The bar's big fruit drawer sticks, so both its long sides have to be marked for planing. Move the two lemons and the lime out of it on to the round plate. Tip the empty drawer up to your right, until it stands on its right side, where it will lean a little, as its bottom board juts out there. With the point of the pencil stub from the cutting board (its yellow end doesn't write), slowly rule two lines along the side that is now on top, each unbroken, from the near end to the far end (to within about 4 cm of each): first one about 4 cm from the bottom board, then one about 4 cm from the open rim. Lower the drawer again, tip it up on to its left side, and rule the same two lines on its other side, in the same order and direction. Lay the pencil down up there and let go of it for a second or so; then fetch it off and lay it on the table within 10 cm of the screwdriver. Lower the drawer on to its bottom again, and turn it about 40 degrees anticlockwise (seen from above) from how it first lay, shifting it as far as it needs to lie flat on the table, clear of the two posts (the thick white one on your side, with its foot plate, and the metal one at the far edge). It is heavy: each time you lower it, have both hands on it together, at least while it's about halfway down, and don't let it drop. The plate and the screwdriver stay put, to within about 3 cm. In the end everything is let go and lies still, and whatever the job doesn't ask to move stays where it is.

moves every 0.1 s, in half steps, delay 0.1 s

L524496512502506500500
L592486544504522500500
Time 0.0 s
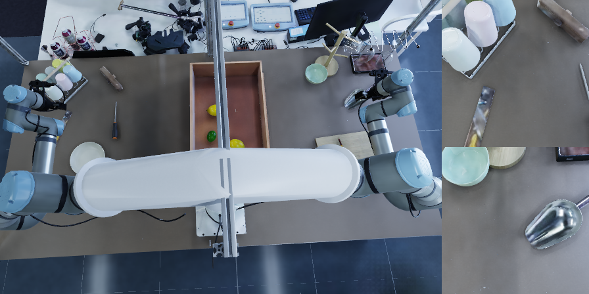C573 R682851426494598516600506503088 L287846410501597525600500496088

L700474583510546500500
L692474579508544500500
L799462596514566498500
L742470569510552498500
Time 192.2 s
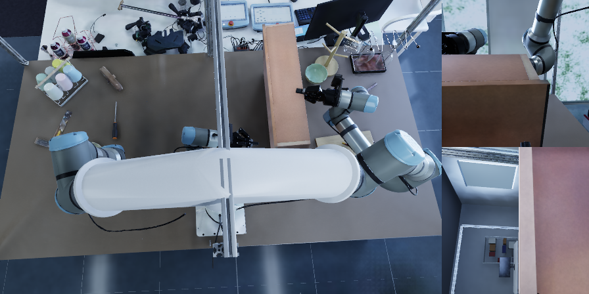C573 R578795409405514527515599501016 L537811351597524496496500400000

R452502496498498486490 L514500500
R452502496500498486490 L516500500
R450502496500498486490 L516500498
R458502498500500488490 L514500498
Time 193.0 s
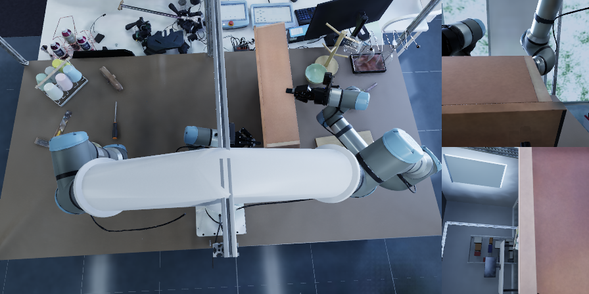C573 R567794408407523527525597502016 L540811351597524496496500400000

R452506496498498486490 L468512496
R452506496498498486490 L466514496
R454506496500500488490 L468512498
R456508498500500488490 L466514498
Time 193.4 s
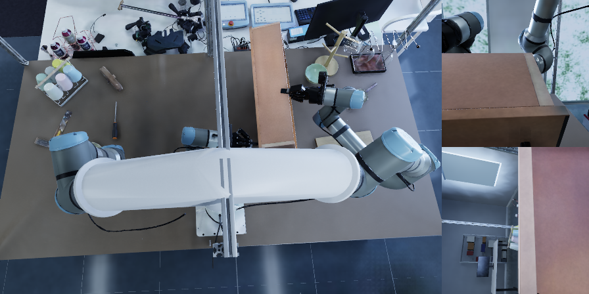C573 R562794408408528527529596501016 L536812351597524496496500400000

R454508498500500488490 L466514498
R454510498500500488490 L464514498
R452510496500500486490 L464516498
R452510496498500486490 L462516498
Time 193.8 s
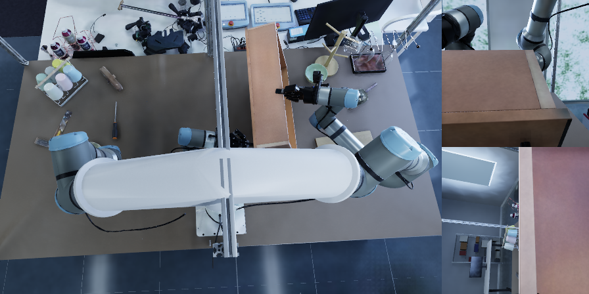C573 R556795408409532528534594502016 L533814350597524496496500400000

R452510496498498486490 L462516498
R456510496498498486490 L466516498
R454512496498498488490 L466516498
R454512496500498488490 L466516498
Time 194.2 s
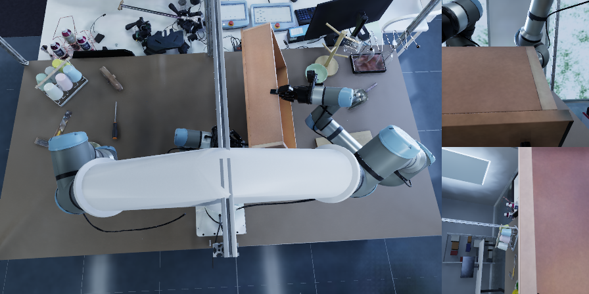C573 R551795408411537528539592502016 L528816350597524496496500400000

R452514496500500488490 L464516498
R452514496500500486490 L464518498
R450516496498500486490 L462518498
R500500500500500500490 L500500500
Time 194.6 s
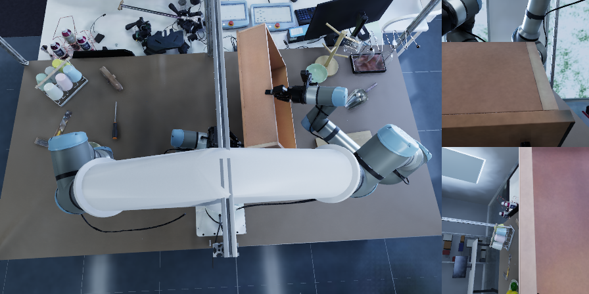C573 R545796407413541528543590502016 L524818350597525496496500400000

R500500500500500500490 L500500500
R510498500 L514492500
R508498500 L514494500
R504498500 L512496500
